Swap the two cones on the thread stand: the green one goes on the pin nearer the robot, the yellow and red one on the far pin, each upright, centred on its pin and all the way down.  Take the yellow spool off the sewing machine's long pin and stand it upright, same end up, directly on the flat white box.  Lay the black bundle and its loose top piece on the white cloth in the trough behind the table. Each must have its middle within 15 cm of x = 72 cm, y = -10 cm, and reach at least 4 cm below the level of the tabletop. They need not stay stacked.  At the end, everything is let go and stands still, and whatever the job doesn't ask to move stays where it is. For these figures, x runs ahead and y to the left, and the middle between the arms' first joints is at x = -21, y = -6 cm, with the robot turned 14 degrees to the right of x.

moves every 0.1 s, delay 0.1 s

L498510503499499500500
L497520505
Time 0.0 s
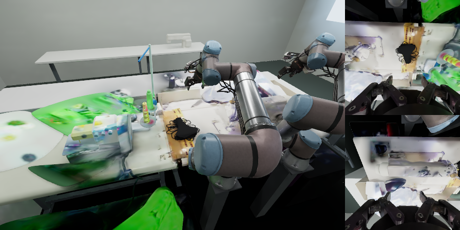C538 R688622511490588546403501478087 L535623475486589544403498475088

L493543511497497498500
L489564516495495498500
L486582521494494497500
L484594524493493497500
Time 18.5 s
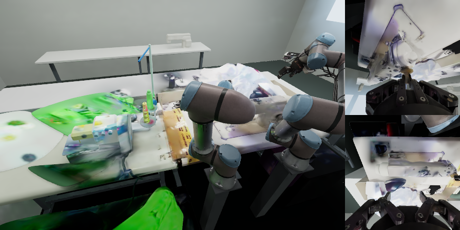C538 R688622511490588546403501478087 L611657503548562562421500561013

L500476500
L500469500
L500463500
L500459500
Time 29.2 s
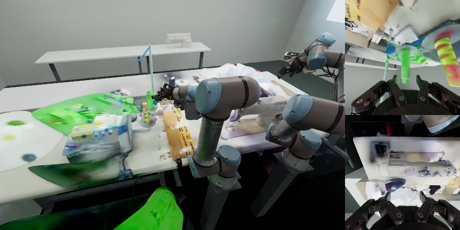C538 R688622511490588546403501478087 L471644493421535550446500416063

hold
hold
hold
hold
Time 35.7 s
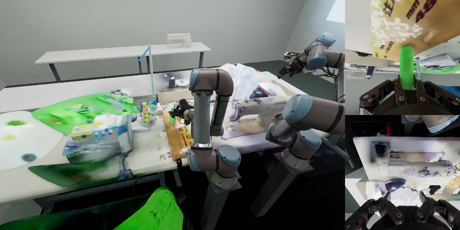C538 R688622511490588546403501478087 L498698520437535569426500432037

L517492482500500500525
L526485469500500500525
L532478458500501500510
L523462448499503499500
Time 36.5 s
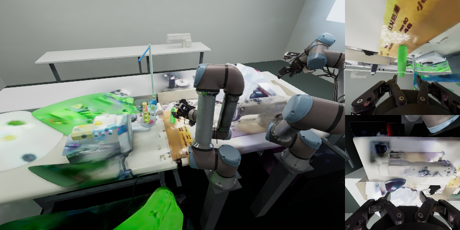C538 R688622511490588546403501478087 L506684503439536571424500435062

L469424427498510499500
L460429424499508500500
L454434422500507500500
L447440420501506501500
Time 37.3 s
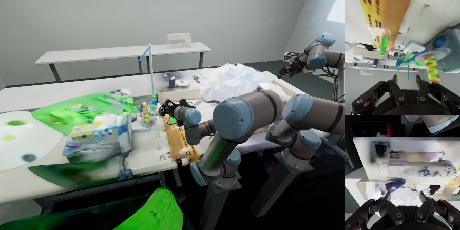C538 R688622511490588546403501478087 L485653468449537578417500445062

L442475456
L448485469
L454491478
L467495486
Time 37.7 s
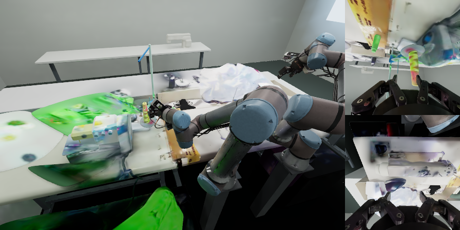C538 R688622511490588546403501478087 L471647457450535579416500446062

L478498492
L488499496
L493499498
L496500499
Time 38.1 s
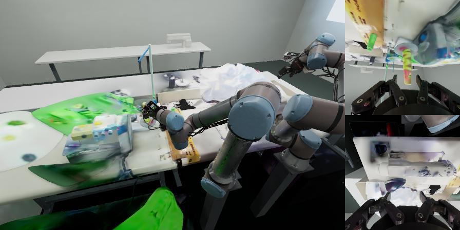C538 R688622511490588546403501478087 L465646455450535579416500447062

L498500500
L498500500
hold
hold
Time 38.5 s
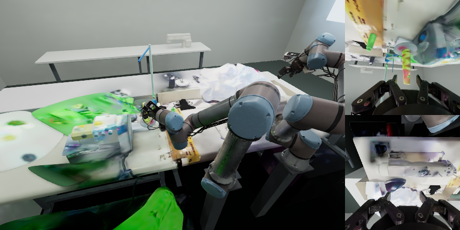C538 R688622511490588546403501478087 L464646454450535579416500447062

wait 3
L496503508
L491507516
L485510525500500500496
L481513531
L480513532500500500493
L481513532
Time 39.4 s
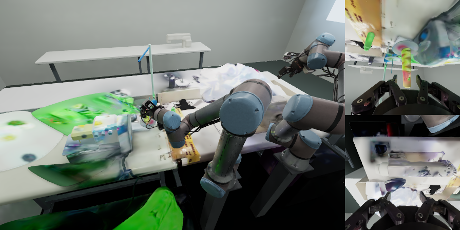C538 R688622511490588546403501478087 L461648459450535579416500446061

L483512528500500500492
L485510525500500500494
L489507518500500500460
L493505512500500500460
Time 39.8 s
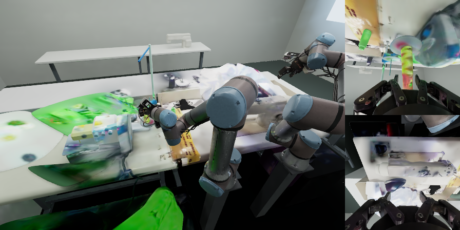C538 R688622511490588546403501478087 L457651466450535579416500446055

L496503507500500500460
L498501504500500500460
L499500502500500500460
L500500502500500500472
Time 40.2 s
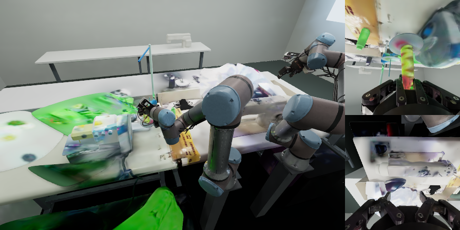C538 R688622511490588546403501478087 L456652468450535579416500446029

L500500501500500500472
L500500501500500500472
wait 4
L500487499
L500475499
L500454499
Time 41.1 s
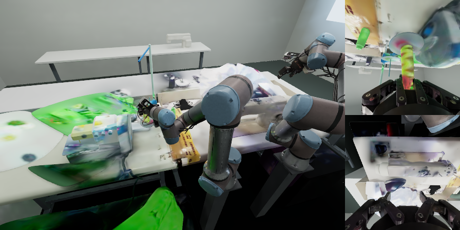C538 R688622511490588546403501478087 L455651469450535579416500446029

L501437499
L501427499
L501422499
L501432499
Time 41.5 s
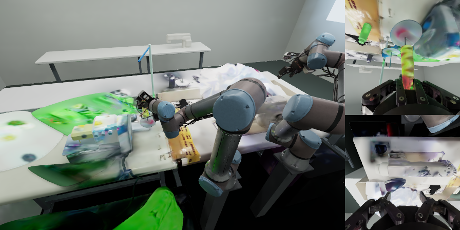C538 R688622511490588546403501478087 L455639469450535579416500446029

L501443499
L501461509501498500490
L502476519501496500490
L502486539501492500490
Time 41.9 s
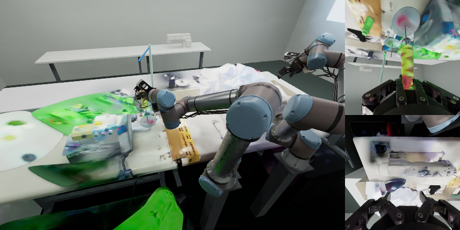C538 R688622511490588546403501478087 L455625469449535579416500446029

L503492555500489500490
L504495569500487500490
L504497577500486500490
L504498576500486500490
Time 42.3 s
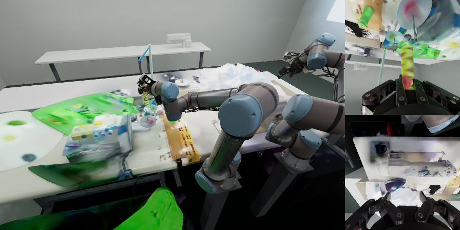C538 R688622511490588546403501478087 L456622481443535575420500440029

L505499573500487500490
L504503557500489500490
L503508543500492500490
L502508527500495500490
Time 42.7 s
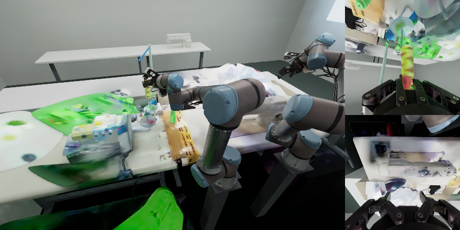C538 R688622511490588546403501478087 L457622498436535568427500431029

L501506515
L501503508
L501502504
L500501502
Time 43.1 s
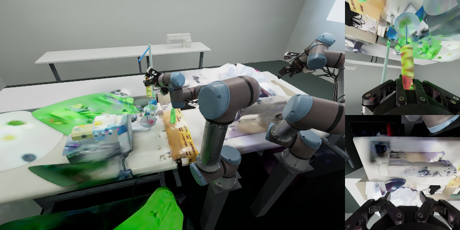C538 R688622511490588546403501478087 L457624503433535566430500429029

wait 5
L499505500
L498511500
L498521500
L499530500
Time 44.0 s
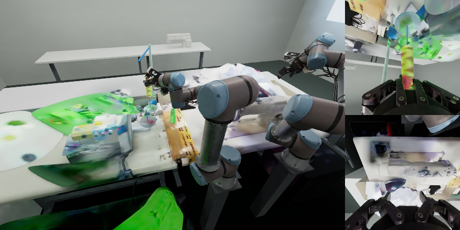C538 R688622511490588546403501478087 L457624504433535566430500429029

L499546499
L500559499
L500561499
L500559498
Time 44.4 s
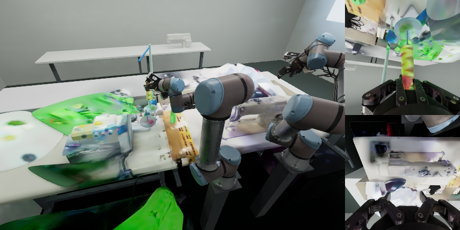C538 R688622511490588546403501478087 L457634504433535566430500429029

L500549498
L500541498
L500529498
L500519498
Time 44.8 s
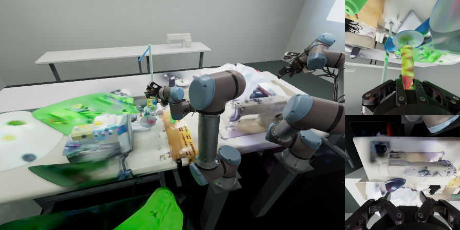C538 R688622511490588546403501478087 L457646504433535566430500429029

L500511498
L500506499
L500504499
L500502499
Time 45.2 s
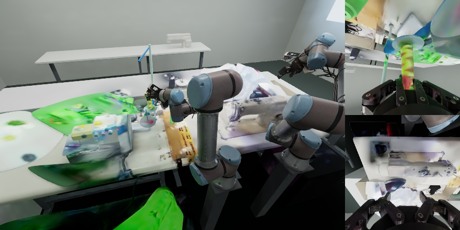C538 R688622511490588546403501478087 L457649504433535566430500429029

hold
hold
hold
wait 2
L500499500500500500534
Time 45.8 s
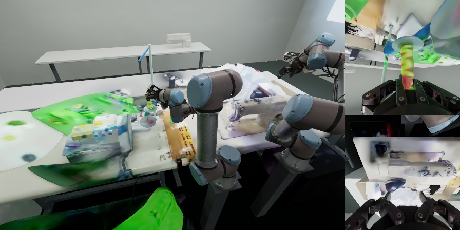C538 R688622511490588546403501478087 L457650504433535566430500429029

L500498500500500500534
L508495492500500500534
L517492483500500500534
L532491474500500500532
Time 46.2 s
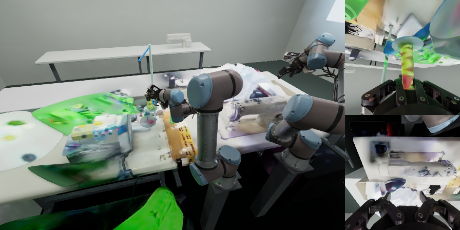C538 R688622511490588546403501478087 L457649503433535566430500429039

L544490467500500500516
L560505476500501500500
L571520487500502500500
L580537501500503500500
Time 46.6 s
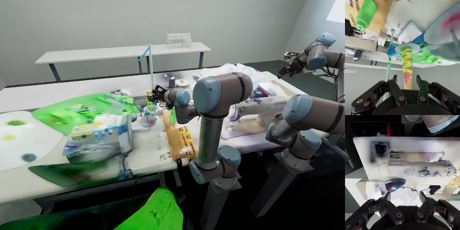C538 R688622511490588546403501478087 L467648497433535566430500429063

L585548511501504500500
L585558518501504500500
L583566521501504500500
L576575523
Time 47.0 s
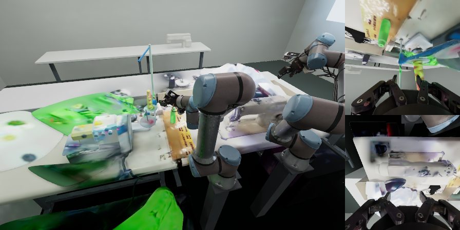C538 R688622511490588546403501478087 L486658498435535568428500431063

L569581524
L556581523
L546578521
L531566517
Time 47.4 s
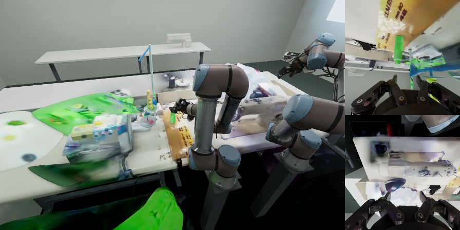C538 R688622511490588546403501478087 L503677505437535569426500432063

L519555513
L510537509
L505523506
L503513503
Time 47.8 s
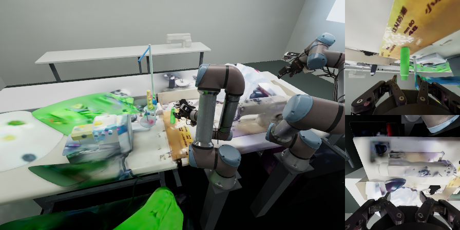C538 R688622511490588546403501478087 L509690508437535569426500433063

L502507502
L501504501
L501502501
hold
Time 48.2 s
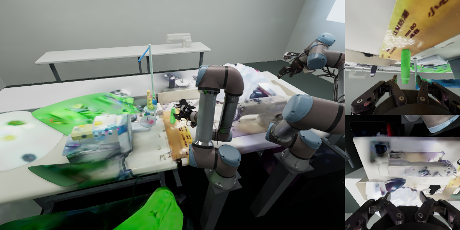C538 R688622511490588546403501478087 L509693508437535569426500433063

hold
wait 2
L493502506
L487506513
L480510521500500500495
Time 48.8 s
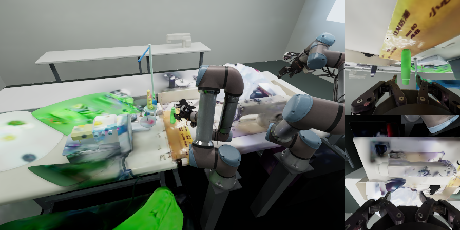C538 R688622511490588546403501478087 L509693509437534569426500433063

L475514526499500500495
L474514527499500500492
L475514526499500500492
L477512523500500500493
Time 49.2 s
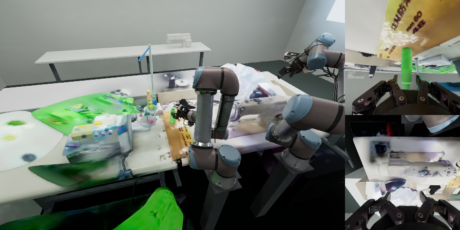C538 R688622511490588546403501478087 L504696515437535569426500433059

L480511520500500500495
L485508514500500500460
L490506509500500500460
L494504505500500501460
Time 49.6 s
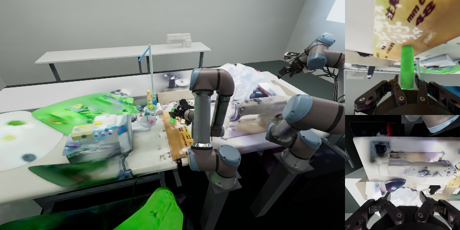C538 R688622511490588546403501478087 L499698520437535569426501433054

L496502502499500501460
L498501500499500500460
L498501500499500500463
L499501499500500500463
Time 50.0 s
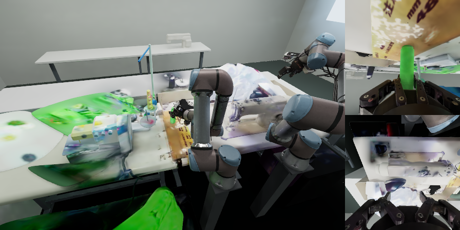C538 R688622511490588546403501478087 L499699521437535569426500433037

L499500499500500500463
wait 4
L500487500
L500473500
L499451497
L498433494
